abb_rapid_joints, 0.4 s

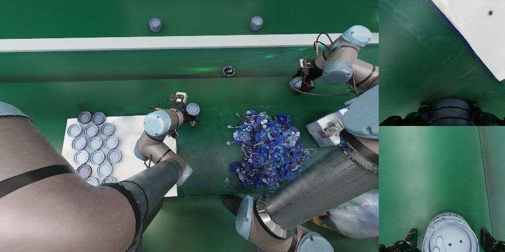R joints 59 -52 88 -126 -89 67, 650 -540 11, 0 0 -100, 99 -13 0, 87. L joints 47 -60 132 -196 -90 1, 509 11 11, 43 -40 -81, 68 73 0, 62. Camera 233 38 723, 28 -2 -96, -3 -100 1
T_ROB_R: MoveAbsJ [59.0,-52.2,87.9,-125.7,-89.5,67.2], vmax, fine, tool0;
T_ROB_R: g_MoveTo 87.4;
T_ROB_L: MoveAbsJ [46.9,-60.3,131.7,-196.4,-89.7,0.5], vmax, fine, tool0;
T_ROB_L: g_MoveTo 62.4;

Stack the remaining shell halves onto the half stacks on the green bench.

T_ROB_R: MoveAbsJ [59.1,-52.1,88.0,-125.5,-89.8,9.4], vmax, fine, tool0;
T_ROB_L: g_MoveTo 60.1;
